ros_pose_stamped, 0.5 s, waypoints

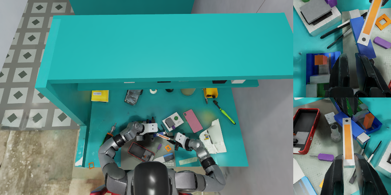R 219 -121 84, 32 77 -55, 92 -40 -2, 13. L 263 -34 82, 0 -63 -78, -100 5 -4, 10. Camera 9 27 1188, 39 -2 -92, -3 -100 1
right_pose: {position: {x: 0.2188, y: -0.1212, z: 0.0842}, orientation: {x: -0.737, y: -0.480, z: -0.394, w: 0.268}}
right_gripper: {position: 0.0135}
left_pose: {position: {x: 0.2626, y: -0.0340, z: 0.0821}, orientation: {x: 0.645, y: -0.687, z: 0.244, w: 0.230}}
left_gripper: {position: 0.0103}

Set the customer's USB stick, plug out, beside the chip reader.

right_pose: {position: {x: 0.2203, y: -0.1210, z: 0.0856}, orientation: {x: -0.737, y: -0.476, z: -0.398, w: 0.268}}
right_gripper: {position: 0.0000}
left_pose: {position: {x: 0.2305, y: -0.0414, z: 0.0803}, orientation: {x: 0.644, y: -0.687, z: 0.239, w: 0.237}}
left_gripper: {position: 0.0097}
